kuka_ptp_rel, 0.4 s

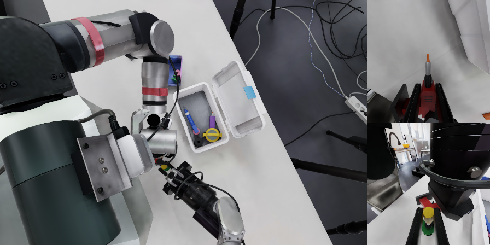R joints -48 -53 85 -90 31 -46 -41, 107 -33 155, -45 83 -32, 88 47 -4, 18. L joints -71 28 -102 -114 -141 -71 101, 115 38 88, -3 -3 -100, 81 -59 0, 26. Camera 182 -23 918, 6 14 -99, 91 -40 0

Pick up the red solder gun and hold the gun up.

R: PTP_REL {A1 0.47, A2 1.13, A3 -0.09, A4 2.11, A5 -0.13, A6 -0.76, A7 -0.91}
R: GRIP(0.0)
L: GRIP(0.0)
